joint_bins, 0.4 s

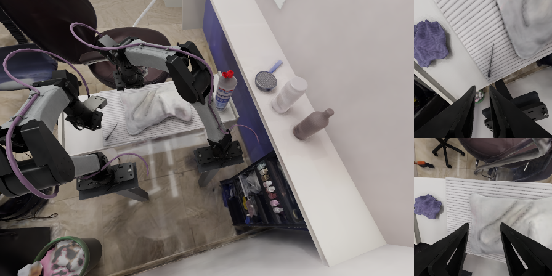R joints 44 120 98 -52 1 37, 343 94 113, 22 18 -96, 14 -98 -15, 52. L joints 5 70 43 -58 2 34, 193 241 98, 8 -2 -100, -49 -87 -2, 22. Camera -209 -23 780, 35 -21 -91, -25 -96 13

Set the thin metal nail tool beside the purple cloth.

132 147 144 128 126 133 143 124 133 120 136 126 131 64
